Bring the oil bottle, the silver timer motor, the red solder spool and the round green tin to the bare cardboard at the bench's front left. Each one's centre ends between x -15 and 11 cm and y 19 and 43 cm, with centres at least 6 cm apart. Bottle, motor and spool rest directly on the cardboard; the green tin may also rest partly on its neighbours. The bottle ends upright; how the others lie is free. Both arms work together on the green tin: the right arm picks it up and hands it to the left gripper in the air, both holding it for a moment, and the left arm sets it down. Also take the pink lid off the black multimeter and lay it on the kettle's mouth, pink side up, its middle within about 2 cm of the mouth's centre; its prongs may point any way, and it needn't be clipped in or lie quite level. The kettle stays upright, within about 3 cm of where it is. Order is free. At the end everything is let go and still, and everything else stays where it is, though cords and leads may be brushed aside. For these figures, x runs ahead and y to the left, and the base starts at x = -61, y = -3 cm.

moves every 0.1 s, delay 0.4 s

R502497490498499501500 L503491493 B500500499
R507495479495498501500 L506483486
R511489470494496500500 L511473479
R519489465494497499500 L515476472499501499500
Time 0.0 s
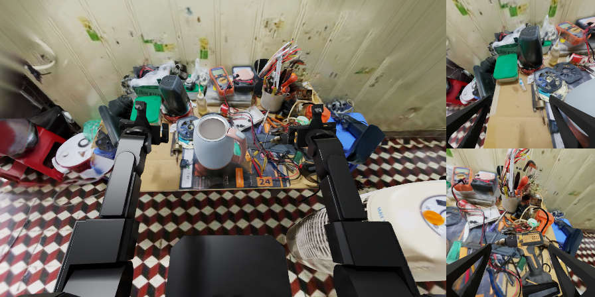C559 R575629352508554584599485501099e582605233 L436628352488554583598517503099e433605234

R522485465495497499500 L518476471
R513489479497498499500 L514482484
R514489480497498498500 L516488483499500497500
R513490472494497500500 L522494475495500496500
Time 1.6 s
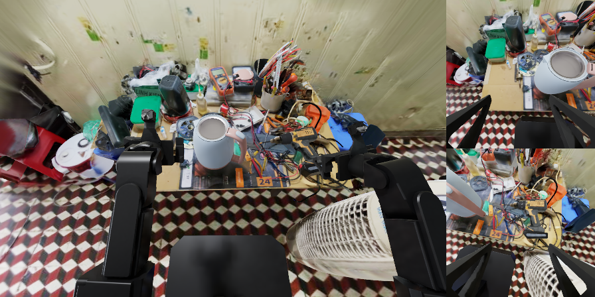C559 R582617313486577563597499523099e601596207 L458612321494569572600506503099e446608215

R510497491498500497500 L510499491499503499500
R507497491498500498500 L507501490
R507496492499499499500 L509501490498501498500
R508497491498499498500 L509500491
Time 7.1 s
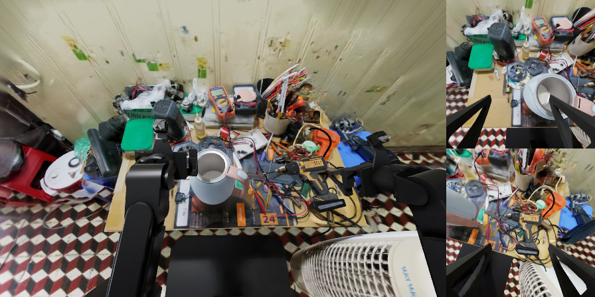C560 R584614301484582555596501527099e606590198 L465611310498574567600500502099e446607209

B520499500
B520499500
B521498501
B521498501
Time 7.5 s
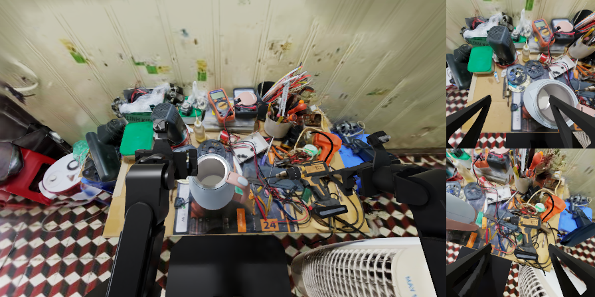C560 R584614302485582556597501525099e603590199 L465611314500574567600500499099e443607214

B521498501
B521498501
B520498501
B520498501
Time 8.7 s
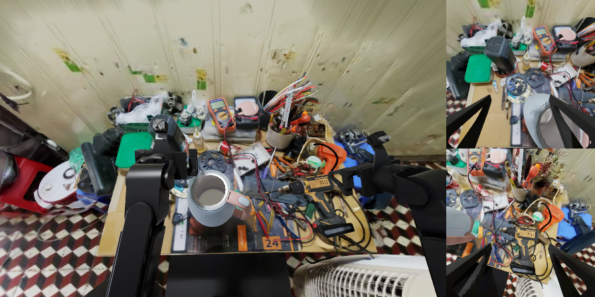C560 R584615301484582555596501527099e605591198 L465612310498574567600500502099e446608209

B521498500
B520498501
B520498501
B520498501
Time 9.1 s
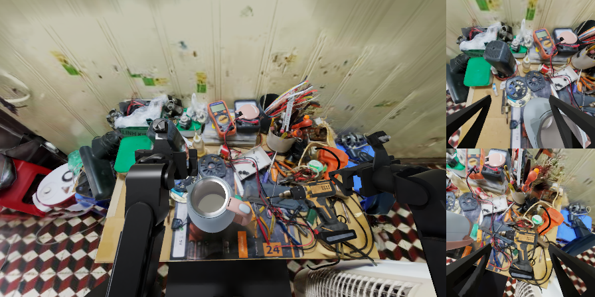C559 R584615303484582555596501527099e605591200 L465613312498574567600500502099e446608211

B520498501
B520498501
B520499501
B521499501
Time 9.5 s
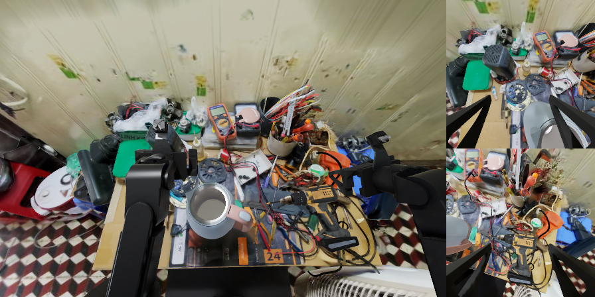C560 R586613302484582555596501527099e607588199 L466610311498574567600500502099e447606210

B521498500
B521498500
B521498501
B520498501
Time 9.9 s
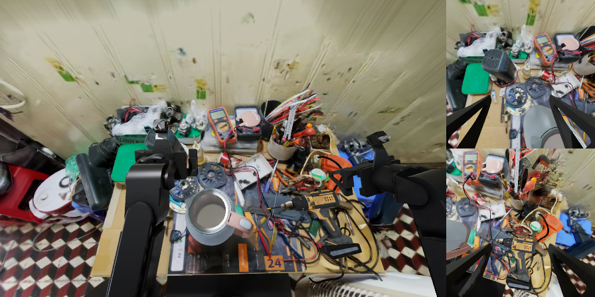C559 R586613303484582555596501527099e607589200 L466610312498574567600500502099e447606211

B520498501
B520499501
B520499501
B520498501
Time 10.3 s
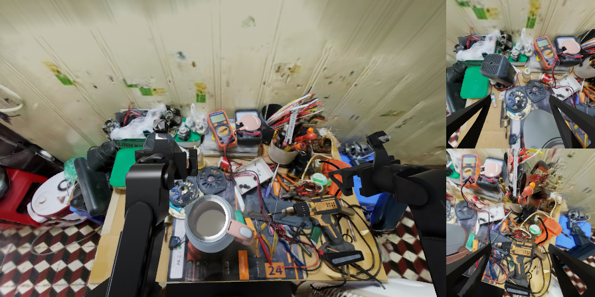C560 R585617299483582555596501528099e607593197 L465614307498574567600500503099e447610205

B520498501
B516499500
B511499500
B506499500
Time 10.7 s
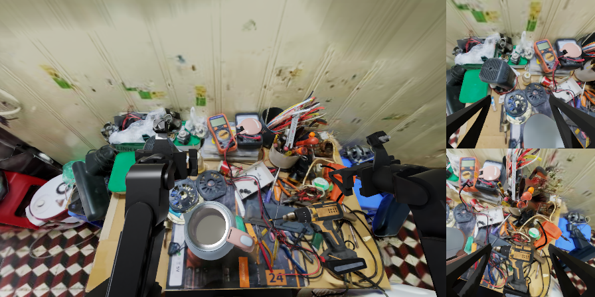C559 R586615302484582555596501526099e606590199 L467612313499574567600500501099e446608211

hold
hold
hold
L503510500501501500466
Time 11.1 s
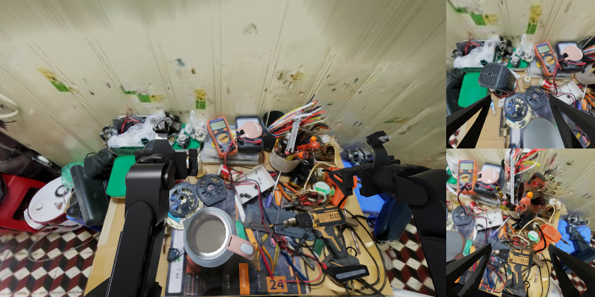C560 R584615301484582555596501527099e605590198 L465612310498574567600500502099e446608208

L506520500501502500466
L510536495498503500480
L512544493498504500500
L511543492498504500500e493497489
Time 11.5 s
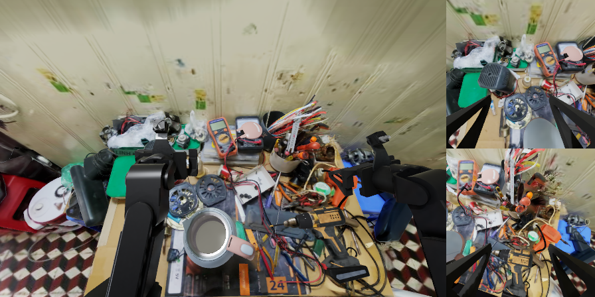C560 R586615298484582555597501526099e606591195 L467612310499571570600500500076e447608206

L509543496497503500500e493498495
L508543500498502500500
L508543502498502500500
L507538505497501500500
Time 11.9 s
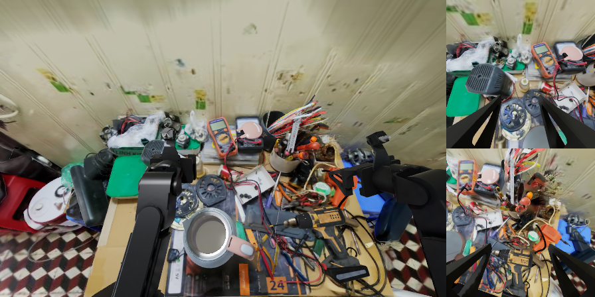C560 R586615298484582555597501526099e606591195 L471623310503570572600500496064e446607204

L505531508
L504522512
L505515512e498502515
L505513509e498502513
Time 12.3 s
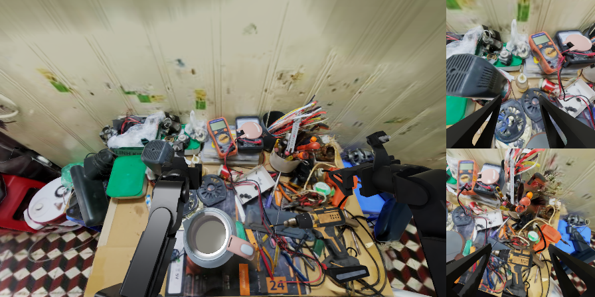C560 R586615298484582555597501526099e606591195 L473638311503570571600501494064e445607204

L505509506
L500508506
L500506507
L500506508
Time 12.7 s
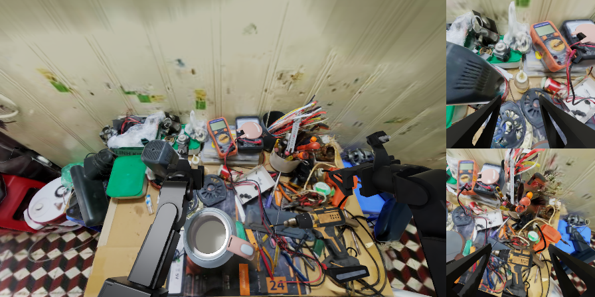C560 R586615298484582555597501526099e606591195 L475645314504571570600500494064e445608207

L500506508
L500507508
L500506506
L500503505
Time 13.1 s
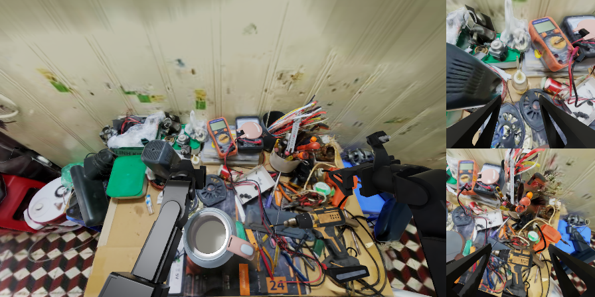C560 R586615298484582555597501526099e606591195 L475647315504571570600500494064e445608209

L500501504
L500499504
L500499504
L500499504
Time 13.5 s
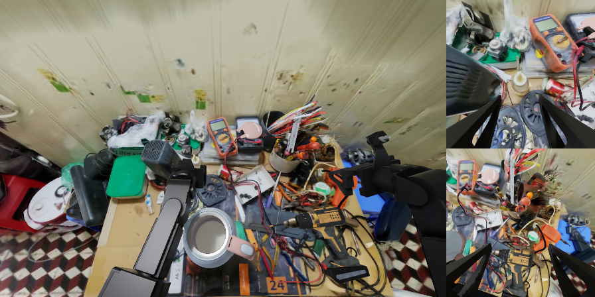C560 R586615298484582555597501526099e606591195 L474649316504571570600501494064e445608211

L500499504
L501499503
hold
hold
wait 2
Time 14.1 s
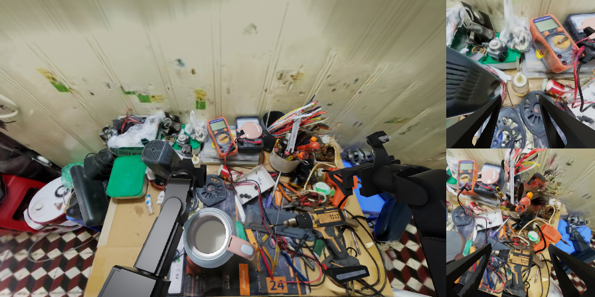C560 R586615298484582555597501526099e606591195 L474649317504571570600500494064e445609212

hold
L500505505
L501510510
L501513513
L502514513
L501516513
L500517513
L499515511
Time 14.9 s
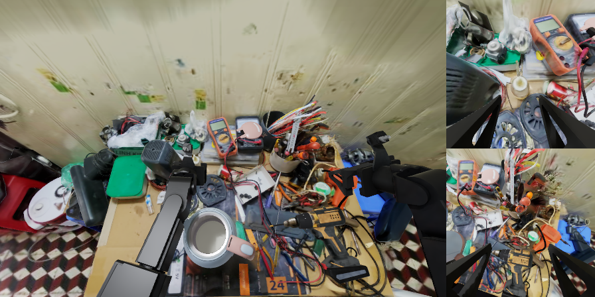C560 R586615298484582555597501526099e606591195 L475652321504570571600501493064e445609215

L498514510e497500514
L499509505e496499509
L499504501
L499502498500501501460
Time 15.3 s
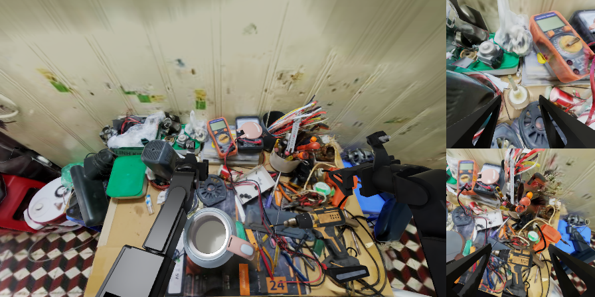C560 R586615298484582555597501526099e606591195 L476657326505570571600501493064e446609221

L498502498500501501460
L498502497500501501460
L498502497499501501461
L498502497499501501461
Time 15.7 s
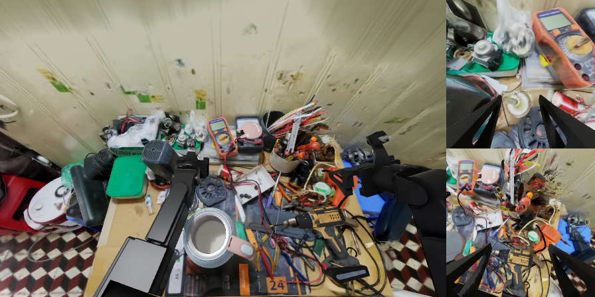C560 R586615298484582555597501526099e606591195 L476658329505570571600499494045e446609224

L498502498500500500461
L498493498
L499485498
L499468500
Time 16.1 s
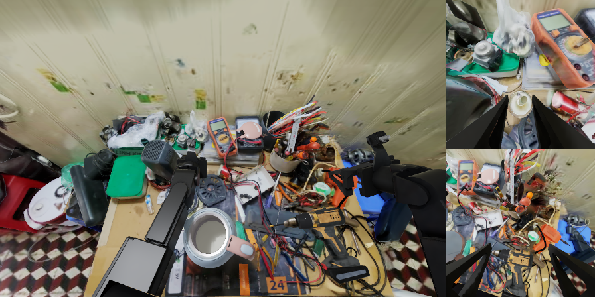C560 R586615298484582555597501526099e606591195 L476658329505570571600500493040e445609224

L501456498
L501452493503501500490
L500455489503501500490
L499464489504500499490
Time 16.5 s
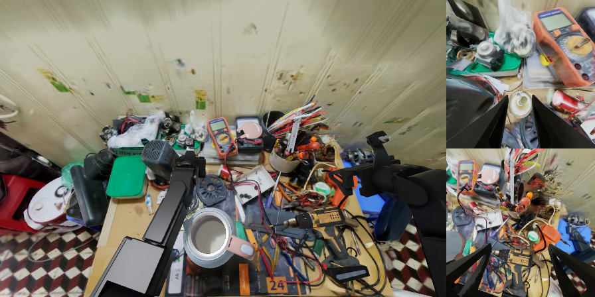C560 R586615298484582555597501526099e606591195 L474653328504573569600500494040e444609223

L500473491503500499490
L501485494
L501492498
L501496498
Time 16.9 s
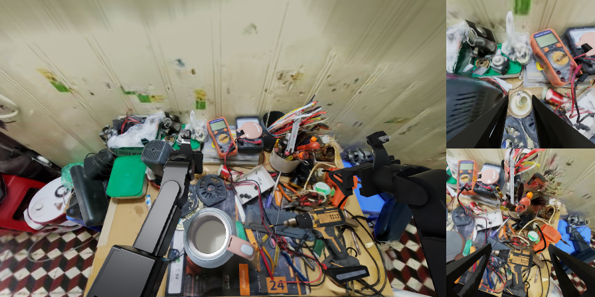C560 R586615298484582555597501526099e606591195 L474640325505572570600500494040e442609220

L501497498
L501497498
L501497498
L501498498
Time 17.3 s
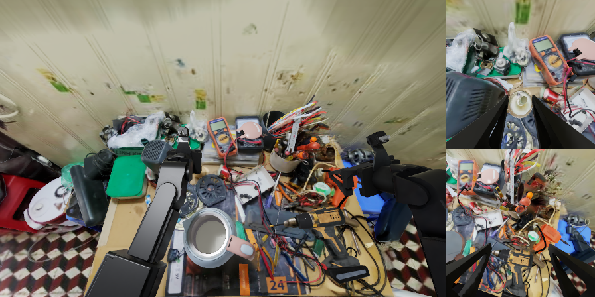C560 R586615298484582555597501526099e606591195 L474637324505571570600500493040e442609219

hold
hold
hold
hold
hold
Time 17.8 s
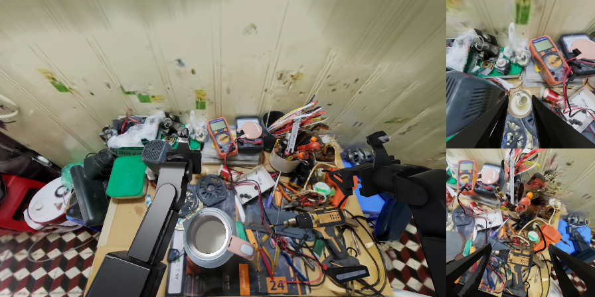C560 R586615298484582555597501526099e606591195 L474637323505571570600500493040e442608217

L496498491
L491497482
L484496472
L480495468
L482492472
L476493475
L472493477502498500490
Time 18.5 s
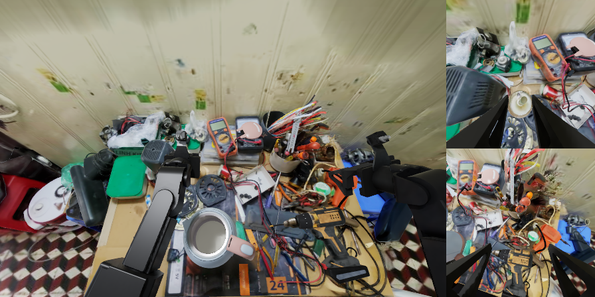C560 R586615298484582555597501526099e606591195 L471636315505571570600500492040e439607210

L468496475501497501490
L467499477500496500490
L465500482501496500490
L462500484501496501490
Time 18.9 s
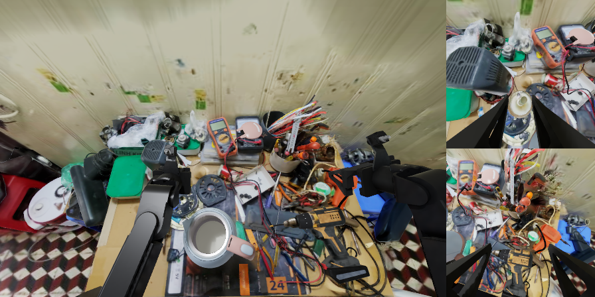C560 R586615298484582555597501526099e606591195 L465634305505571570600500493040e433604200

L461503484500496501490
L461503485500496501490
L461503486500496502490
L461504486500496501490
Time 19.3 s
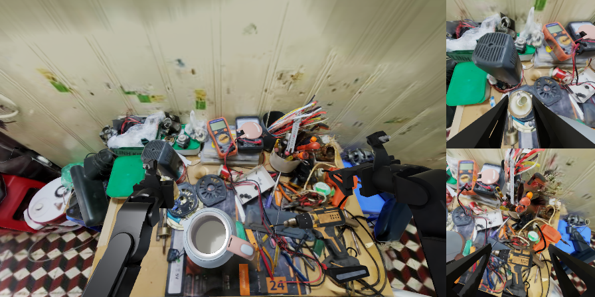C560 R586615298484582555597501526099e606591195 L453635296503571571600499497040e426598190

L461505485500495501490
L458507484499495502490
L459508484499495501490
L457509483498495502490
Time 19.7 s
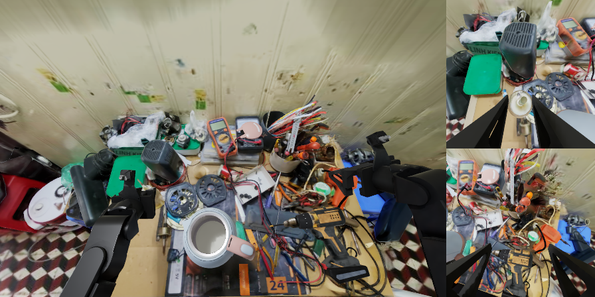C560 R586615298484582555597501526099e606591195 L441636290501570571600498501040e420592182

L458509483498495501490
L458509484499496501490
L457510483499495502490
L458510483498495502490
